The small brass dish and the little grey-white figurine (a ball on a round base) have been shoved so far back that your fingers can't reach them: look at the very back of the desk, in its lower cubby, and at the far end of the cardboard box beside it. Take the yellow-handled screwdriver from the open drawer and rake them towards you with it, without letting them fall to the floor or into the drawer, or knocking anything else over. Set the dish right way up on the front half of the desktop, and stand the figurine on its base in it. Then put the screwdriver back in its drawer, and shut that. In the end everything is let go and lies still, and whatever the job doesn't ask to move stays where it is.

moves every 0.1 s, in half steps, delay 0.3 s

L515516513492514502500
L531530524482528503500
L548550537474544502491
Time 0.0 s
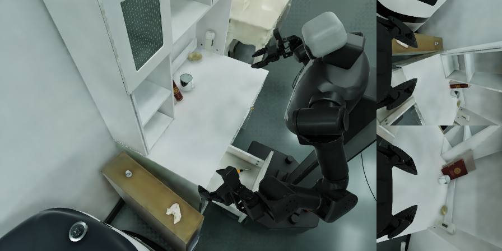C555 R591725527421559519525503597093e687714457 L515724345449558563578500563092e628704320

L557560545470554504491e516442435
L563566548468556502487e506436428
L567568546464558502491
L565566550466558504489
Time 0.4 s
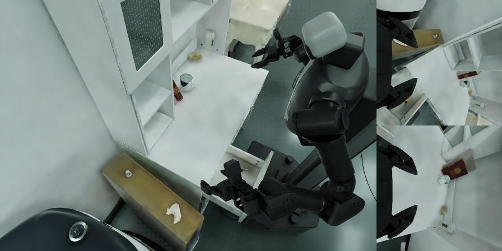C555 R591725527421559519525503597093e687714457 L523731352464567565592514537087e630698313

L567564552468558504492
L567562552466558504489
L567560554466560504492
L567560556468560502490
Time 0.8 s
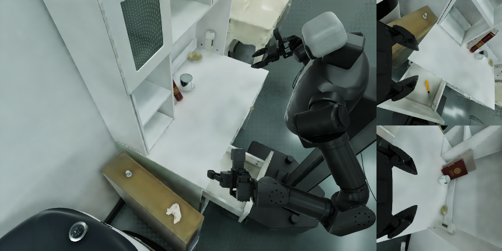C555 R591725527421559519525503597093e687714457 L534743360484581557598521498076e628690303

L567560556468560502493
L565560556470558504490
L563562554472558504492
L561570550474554502489
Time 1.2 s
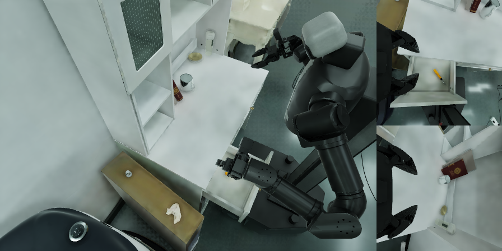C555 R591725527421559519525503597093e687714457 L546756369501593537587518454065e615685296

L553578545478548501492
L546588543482542501494
L538594540486540501500
L534602536492534500500
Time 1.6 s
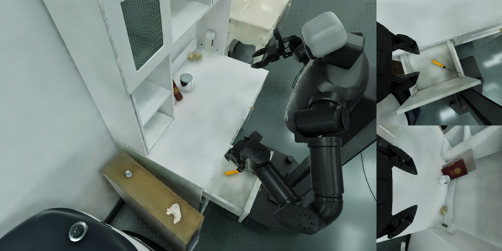C555 R591725527421559519525503597093e687714457 L557770379507599515561507421053e596688297

L526608532496528500500
L520612527498524498500
L518614527498522498500
L513598521498518500500
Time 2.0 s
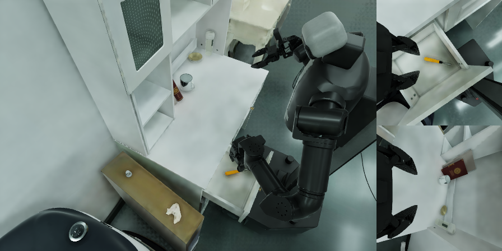C555 R591725527421559519525503597093e687714457 L564790386507600504538501408049e589698307

L515582519500516498500
L506546508500510500500
L500514502
hold
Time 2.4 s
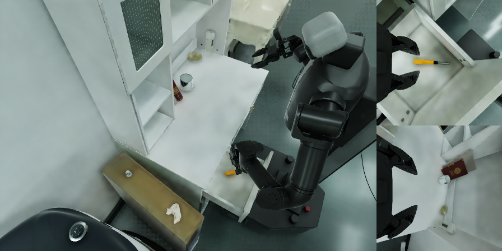C555 R591725527421559519525503597093e687714457 L568813392509600502522501402049e588706318

hold
hold
hold
L502524500
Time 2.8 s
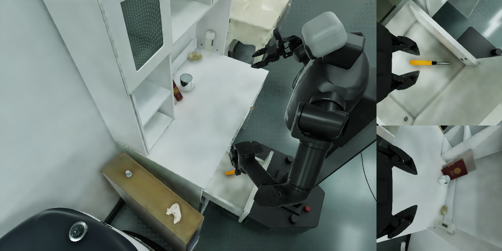C555 R591725527421559519525503597093e687714457 L568815392508600502521500402049e588708321

L502550502
L504554500
L504548502
L502528500500500498460
L502508500500502498460
L498500500500500500460
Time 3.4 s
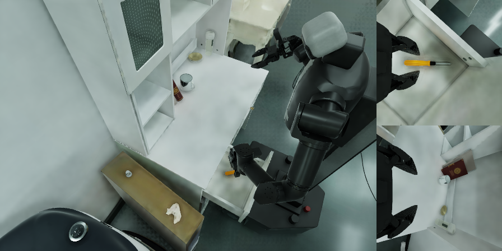C555 R591725527421559519525503597093e687714457 L568825392508600502521500402049e588710324

L498500500500500500478
L498500500500500500481
L498500498500500500481
L500500498500500500481
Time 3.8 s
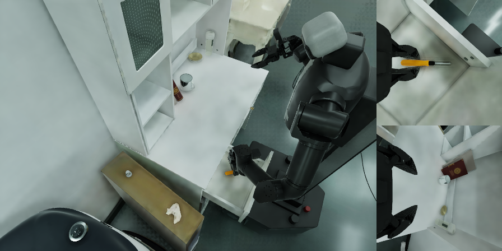C555 R591725527421559519525503597093e687714457 L568826392509600502520500402020e588710326

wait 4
L500466500
L500432500500498500490
L492400504502482502490
L490384499500470502490
L490378499502464500490
L488376499504460500490
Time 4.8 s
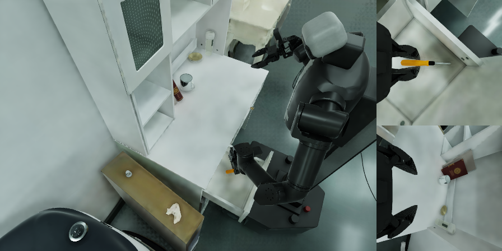C555 R591725527421559519525503597093e687714457 L568814392509600502525499403020e590708320

L486378499502460502490
L486380501502460502490
L474394506504458500490
L459408508504456500490
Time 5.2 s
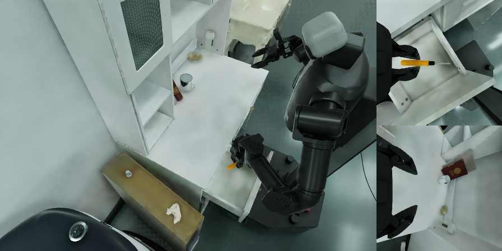C555 R591725527421559519525503597093e687714457 L565789390508600503551499414020e596704313

L437430510502454502490e480518527
L423444517502454502490e460522538
L403464518502454502490
L391482522502452502490
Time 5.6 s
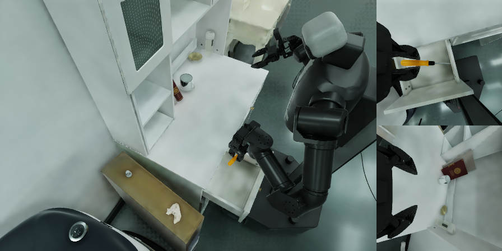C555 R591725527421559519525503597093e687714457 L560772390507600505573499432020e599705314

L379492521500448502490
L374496525500450502490
L375498519498454502490
L381500519500454502490
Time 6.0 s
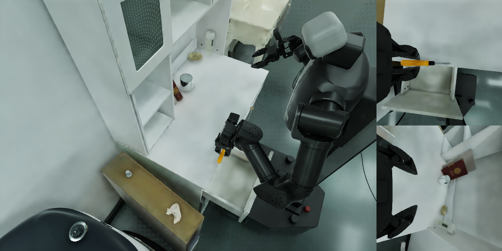C555 R591725527421559519525503597093e687714457 L540766393504600508593499462020e588709324

L416524525500468502490
L456548531500482500490e471500548
L487552523500492498490e481496525
L493538510
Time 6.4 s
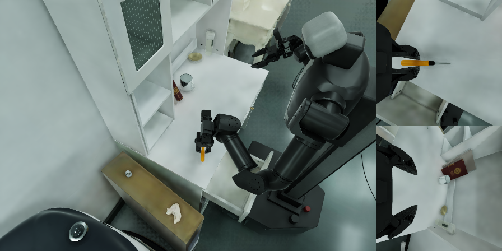C555 R591725527421559519525503597093e687714457 L514768397499600508600501497020e570708336

L500520504
L504508504
hold
hold
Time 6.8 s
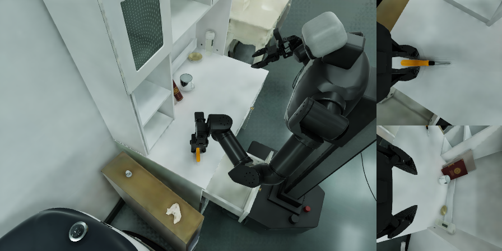C555 R591725527421559519525503597093e687714457 L512776400500600508600500500020e568708341

hold
hold
hold
L500500500500500500514
L500500500500500500512
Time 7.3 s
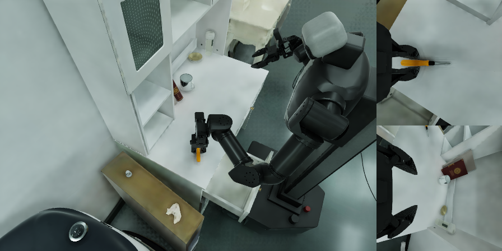C555 R591725527421559519525503597093e687714457 L512776400500600508600500500020e568709341

L500500500500500500510
hold
hold
hold
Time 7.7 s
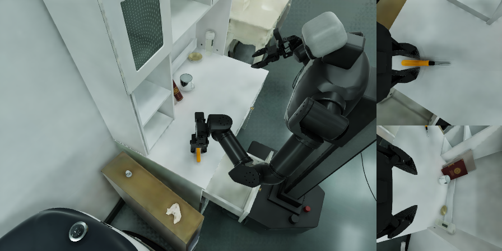C555 R591725527421559519525503597093e687714457 L512776400500600508600500500028e568709341

hold
L500498496518500499500
L500498492534500500500
L495496478544498501500
L497494478550498501500
L494496472550496501500
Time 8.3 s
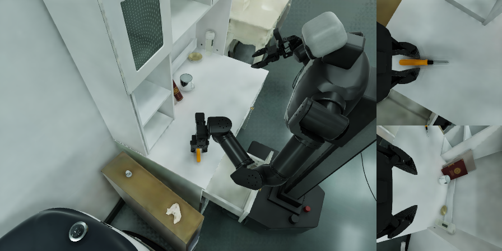C555 R591725527421559519525503597093e687714457 L513777401501599517600500499030e572709338

L496498472550496499500
L496502470548494499500
L496504470548494499500
L496506474544496497500
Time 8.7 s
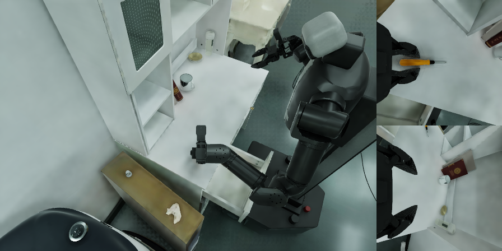C555 R591725527421559519525503597093e687714457 L513775400501585552600500497030e586711327

L496510474538496496500
L497508484520498499469
L496506492504498500469
L496496502502500500478
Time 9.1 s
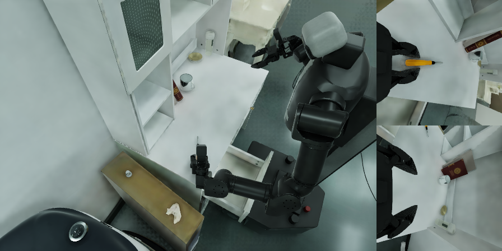C555 R591725527421559519525503597093e687714457 L513775396501562579600500499030e593711325

L496496502500500500480
L498498502500500500480
L498496502500500500480
hold
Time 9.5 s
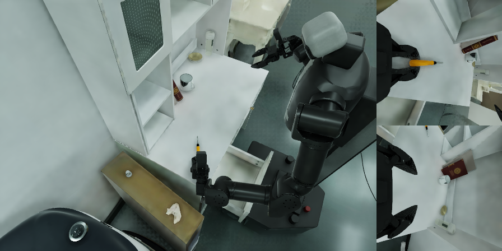C555 R591725527421559519525503597093e687714457 L512776394500557582600500500020e593711325

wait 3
L494466494
L491432487
L471436478502480492490
L457458473505460482490
L451476473508450474490
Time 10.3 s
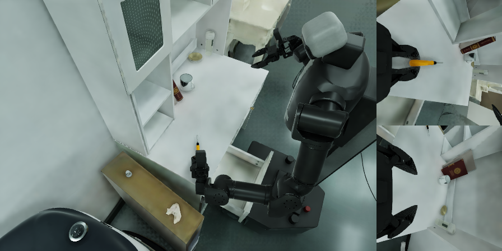C555 R591725527421559519525503597093e687714457 L511769394501557582600499500020e594711325

L445484475508446472490
L441486475508442472490
L441484477508442472490
L441482479510444473490
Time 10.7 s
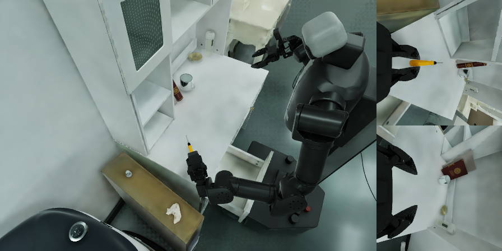C555 R591725527421559519525503597093e687714457 L503764389485556582594483529020e596712327

L439480478510444473490e475512545
L437482476508442472490e467510550
L439482474508444472490
L439480480510444475490
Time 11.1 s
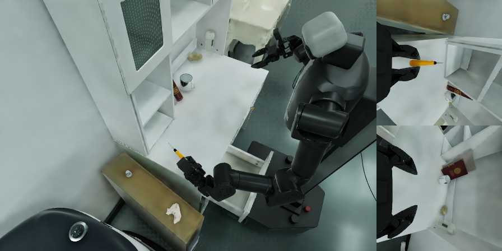C555 R591725527421559519525503597093e687714457 L490762383462558572563459566020e594716339

L437482478510442475490
L437484488512446475490
L434488496511450477490
L429498510509458481490
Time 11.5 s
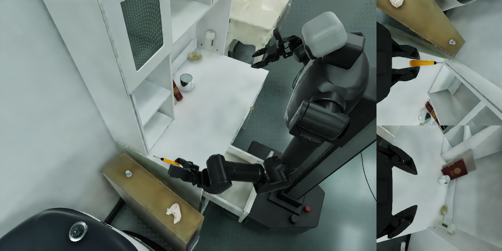C555 R591725527421559519525503597093e687714457 L479760377449565557526449582020e585717351

L431508518509462479490
L427518522507468480490
L418526533507474486490
L417532551507482490490
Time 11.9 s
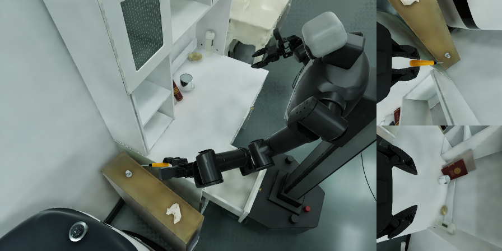C555 R591725527421559519525503597093e687714457 L464760376443572540486443581020e570710369

L419536555505486490490
L427532552504490492490
L435528546504490492490
L467518524500494494490
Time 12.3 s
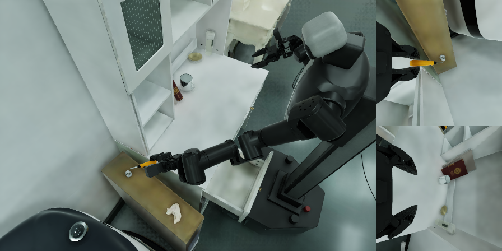C555 R591725527421559519525503597093e687714457 L449766382442575533470443576020e560703374

L491504514e493496488
L500502498e503506488
L504508492
L502506496
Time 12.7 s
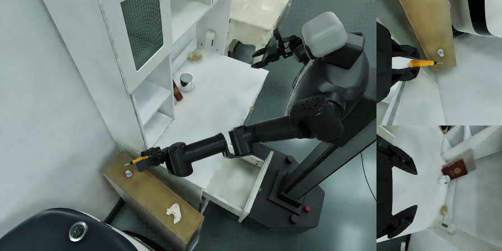C555 R591725527421559519525503597093e687714457 L438769390443576532463442573020e550695374

L502504496
hold
hold
hold
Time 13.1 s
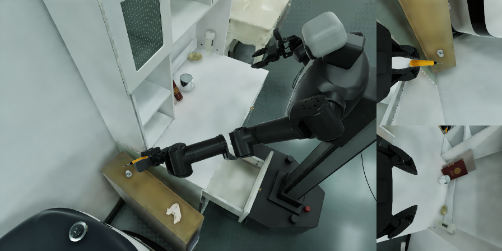C555 R591725527421559519525503597093e687714457 L438770389444577531463443574020e551696373

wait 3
L502522496490506499490
L504542492480512497490
L508548494480512495490
L506540498482510497490
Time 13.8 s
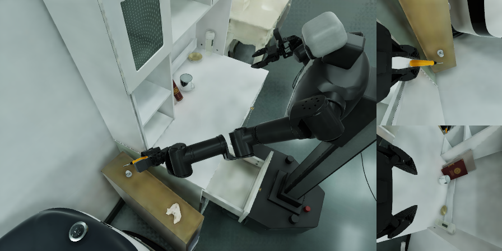C555 R591725527421559519525503597093e687714457 L438771389444577530464444575020e550696372

L502526502490506499490
L500518506
L498508502e495498486
Le499500488
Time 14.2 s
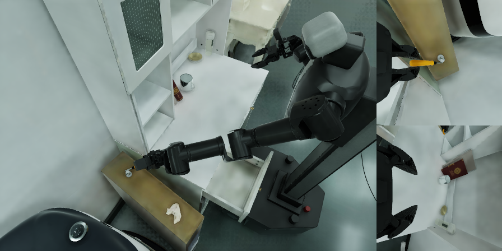C555 R591725527421559519525503597093e687714457 L440780387448582523468456584020e548694369

L502504496
L502504500
hold
hold
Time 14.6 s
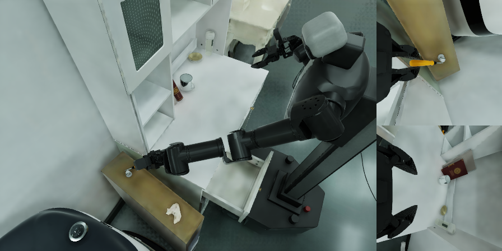C555 R591725527421559519525503597093e687714457 L439781388447582523469456584020e548694368

hold
hold
L502498494
L505498488
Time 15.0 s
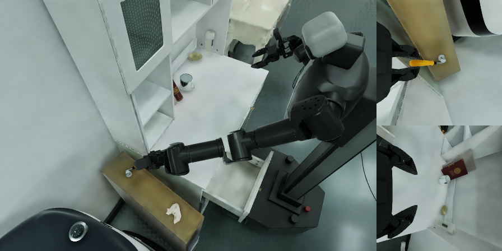C555 R591725527421559519525503597093e687714457 L439781388448582523468456584020e548694367

L511500485500496500490
L515504485500492500490
L517504485498486498490
L519504485498484498490
L512502497500490500490e524520503
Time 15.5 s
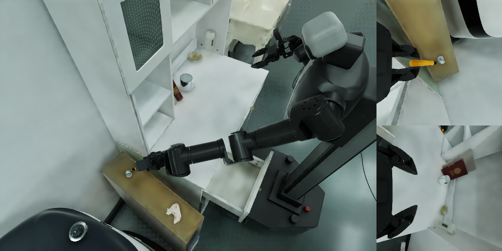C555 R591725527421559519525503597093e687714457 L440780385446582522466456583020e550697368

L508504498e512512493
L504504494
L500500496
hold
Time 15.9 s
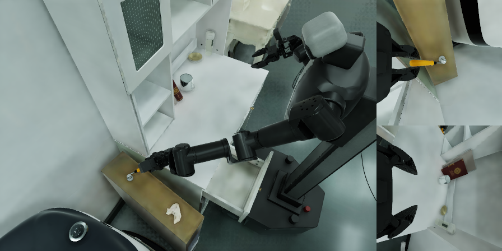C555 R591725527421559519525503597093e687714457 L443781383446582517460457581020e554700371

hold
L500502500500490500490
L498500504500478500490
L499500514502474500490
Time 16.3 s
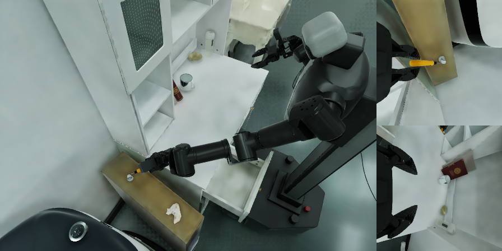C555 R591725527421559519525503597093e687714457 L443781383446582517460457581020e555700371

L497498518504474500490
L497498512502474500490e516510507
L502500508500476500490
L508508504498478500490
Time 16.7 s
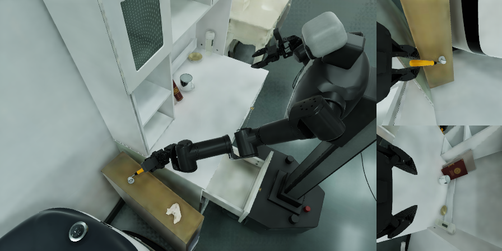C555 R591725527421559519525503597093e687714457 L442781383444582507448458574020e557701375

L508506504500476500490
L512506505500476498490
L514506501498476498490
L518504497498480500490
